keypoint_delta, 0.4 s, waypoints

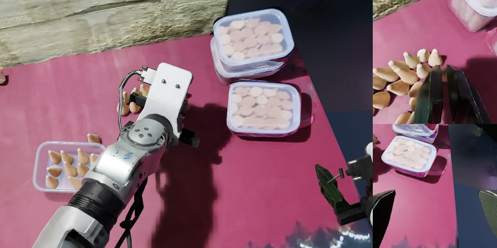R 212 603 185, -21 60 77, 96 -1 27, 82. L -9 713 319, 30 65 70, 92 -1 -39, 6. Camera 746, 0 93 37, 100 0 0

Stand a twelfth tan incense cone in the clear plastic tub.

R500500500 L499466498493500502504500497
